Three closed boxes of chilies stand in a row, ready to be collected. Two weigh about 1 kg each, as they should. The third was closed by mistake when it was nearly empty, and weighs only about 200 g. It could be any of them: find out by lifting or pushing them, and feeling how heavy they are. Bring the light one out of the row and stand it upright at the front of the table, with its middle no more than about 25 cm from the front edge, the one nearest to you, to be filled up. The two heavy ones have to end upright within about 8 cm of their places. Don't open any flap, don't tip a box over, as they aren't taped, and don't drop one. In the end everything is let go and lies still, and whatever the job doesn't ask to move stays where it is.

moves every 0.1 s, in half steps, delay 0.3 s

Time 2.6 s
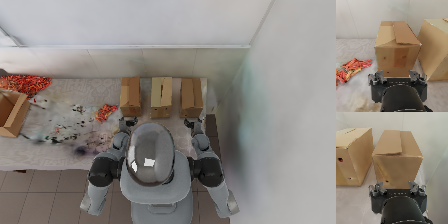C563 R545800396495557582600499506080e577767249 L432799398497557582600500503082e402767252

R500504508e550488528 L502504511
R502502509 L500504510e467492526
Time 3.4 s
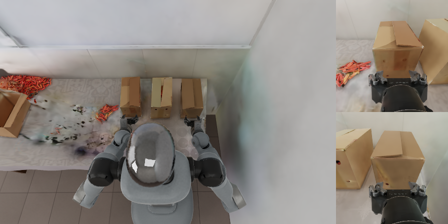C563 R545801399495557582600499506080e587764255 L433800401498557582600499503082e392765260

hold
hold
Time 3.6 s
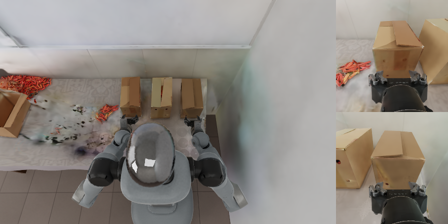C563 R545801399495557582600499506080e587764255 L433800401498557582600499503082e391765260

hold
hold
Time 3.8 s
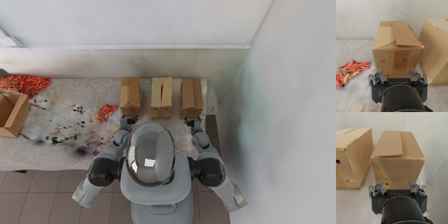C563 R545801399496557582600499506080e587764255 L432800401498557582600500503082e391765260

hold
hold
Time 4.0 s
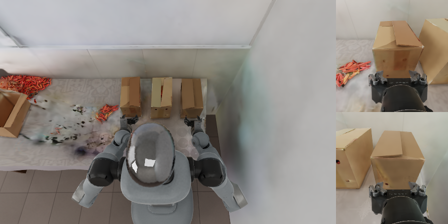C563 R545801399496557582600499506080e587764255 L433800401498557582600499503082e391765260

hold
R500500510 L498500512
R500500520 L498500522
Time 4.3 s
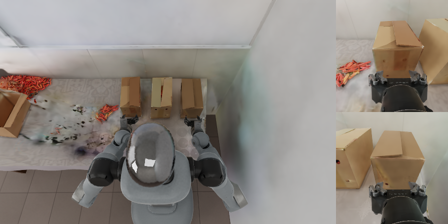C563 R545801399496557582600499506080e587764256 L433800401498557582600499503082e391765261

R500500524e526498537 L498502522e473494538
R498502520e537490540 L501504516e460486539
R503500517 L497500516
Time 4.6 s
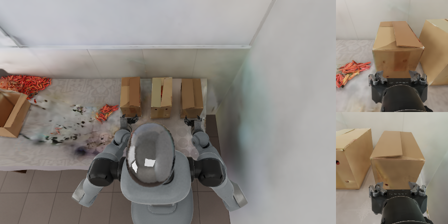C563 R546801401496557582600499506080e588764258 L432800404497557582600500504082e390765263

R500500508 L500500508
R499500508e530486524 L501502506e469484527
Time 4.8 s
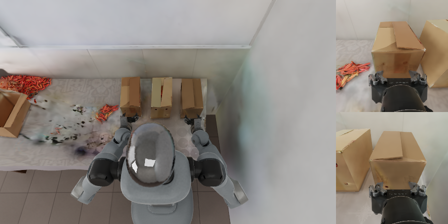C563 R545801404496557582600499506080e591764262 L432800406498557582600499503082e387764267

R500500510e539480532 L500502508e461478533
R502498513 L498498512
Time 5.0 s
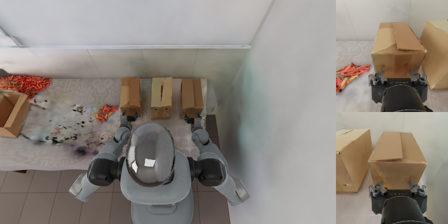C563 R545801404496557582600500505080e594763264 L432800407498557582600499504082e384763269

R502498513 L500500510
R500498512e525486529 L500502510e474484528
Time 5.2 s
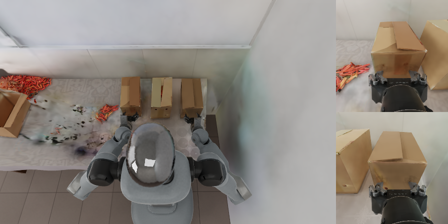C563 R545801405496557582600499506080e595762265 L432800408498557582600499503082e382762271

R499498508e526484525 L501502506e475484524
R501496506
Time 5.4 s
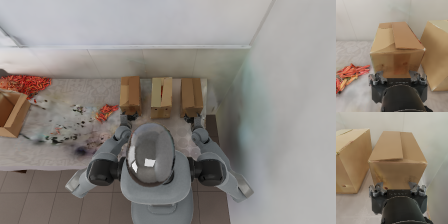C563 R545801406496557582600500506080e598761268 L432800409498557582600499504082e380760274

R501496504
R502496502
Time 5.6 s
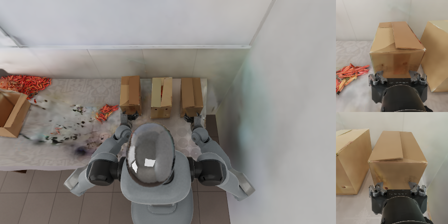C563 R545801406496558582600499506080e599760269 L432801409498557582600499503082e379760275

R502496502
R502496502
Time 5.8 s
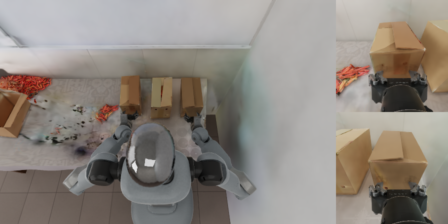C563 R545801407496557582600499506080e600759270 L432801410497557582600500503082e378759276

R502496502
R500496502
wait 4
L500500502
L501500504
L501500504e487490516
Le485490514
hold
hold
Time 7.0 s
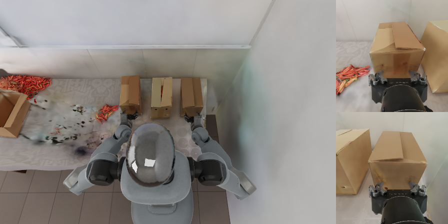C563 R545801407496557582600499506080e600759270 L432801410498557582600499503082e377759277

hold
hold
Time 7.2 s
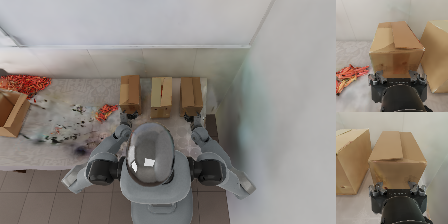C563 R545801407496557582600499506080e600759270 L432801410498557582600500503082e377758278

R499500494 L498488489
R501500486 L500474480
R501504474e529472495 L501452472
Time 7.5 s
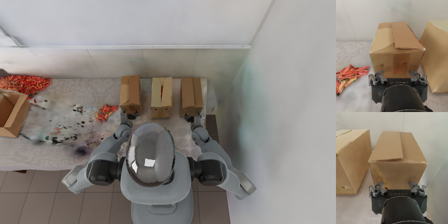C563 R545801407496557582600499506080e600759270 L432801410498557582600500503082e376758277

R501512462e538464493 L502438466e460462505
R500516457 L504434466e455454514
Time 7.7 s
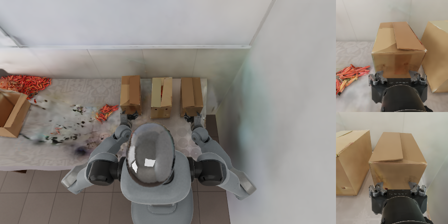C563 R545799407496556583600500506080e601758270 L432799408497557582600500504082e376757276

R502514458 L509430483494502501500
R506508458 L509426496486500499500
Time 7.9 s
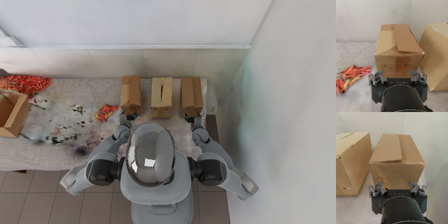C563 R546799404496555583600499505080e604756269 L431793405497558582600499504082e372754276

R509504461e531462487 L502412511490498498500e502504567
R507508471e529468499 L502440509e483480558
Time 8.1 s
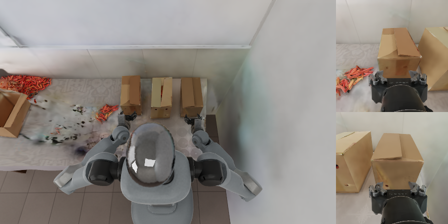C563 R545799400495556583600500506080e606753267 L432788401497561579600500504082e370752279

R509506471494500499508 L497450528493500503500
R513500466494500499508 L501456539484500501500
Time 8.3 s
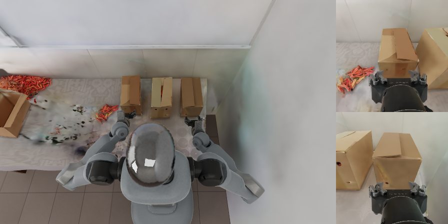C563 R546798398496555583600500505080e608750266 L432780402497565576600499505082e370752284

R516494466498500500507 L495440558488498500500e483450621
R511502476 L491466535493498503500e476448573
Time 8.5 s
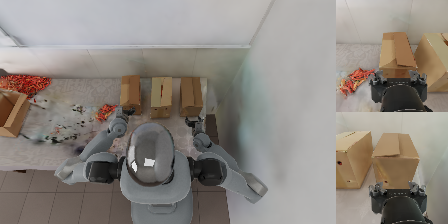C563 R547797395495556582600500506084e611747265 L432774405497569573600499505082e370751295

R511504476496500499508 L490488543496498501500
R515498474496500499507e523462494 L498502557490500500500
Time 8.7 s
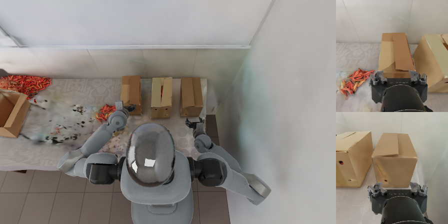C563 R548796393496556583600500505087e612745264 L432770409497571570600499505082e369748302

R518494471496500499505e528454493 L490496573490498500500e498452575
R514498478 L491498549494500501500e487450548
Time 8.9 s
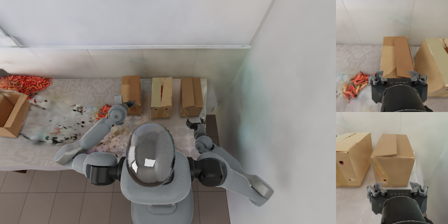C563 R549795392496556583600500505090e614742263 L432768412497572569600500505082e368744309

R514500478496500497508 L487504548496498501500
R517496475496500497508 L495510560492500500500
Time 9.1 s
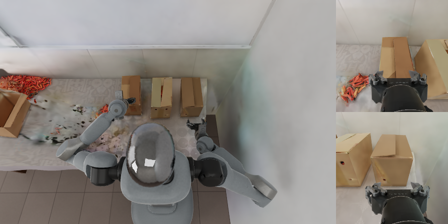C563 R551793390495556583600500505094e616738262 L432768420497575566600499505082e368740315

R520494469496500499506 L495508572490500500500e501442561
R515498476 L487504548494498501500e494446542
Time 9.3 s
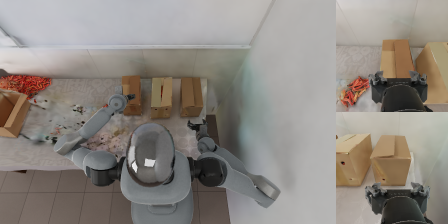C563 R552792388495556583600500506096e618735261 L430768424496576565600500506082e368737320

R505508485 L487506548494498501500
R502512490 L493510560492500500500
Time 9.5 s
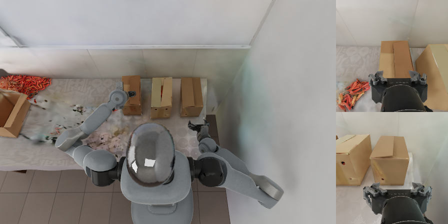C563 R554790386495556583600500505101e620731261 L431768432497578563600500505082e368733325

R501512492 L490508573492500500500
R501512492 L489508549494498501500e503444537
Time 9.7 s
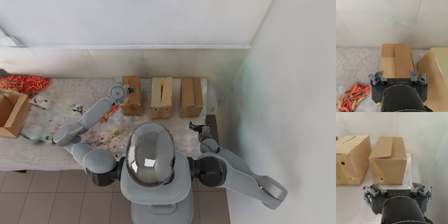C563 R554789385495556583600500506102e621728260 L430769438497579561600500505082e369727331

R501512492 L489506549494498501500
R501512494 L495508560492500500500
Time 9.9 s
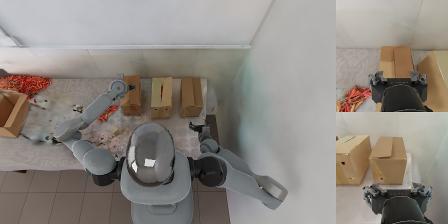C563 R554789385495556583600500505102e621728260 L430769443497581559600500505082e370723335

R501508496 L489506571492498500500
R502504498 L485506548
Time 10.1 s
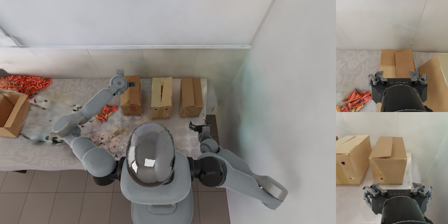C563 R554790385495556582600500506102e621728260 L429770448497582557600500505082e371717340

L485506548494498501500e522434535
L493510560492500500500e537408550
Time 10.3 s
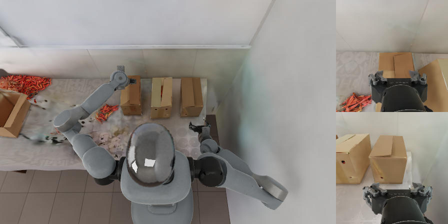C563 R554791385495557582600500506102e621728260 L430770455498584555600499505082e373712344

L482500574493498503500
L476502551495498503500
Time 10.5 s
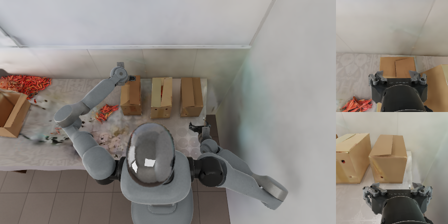C563 R554791385495557582600500506102e621728260 L429772459498585553600499505082e376704348

L480502541496498501500
L489504539
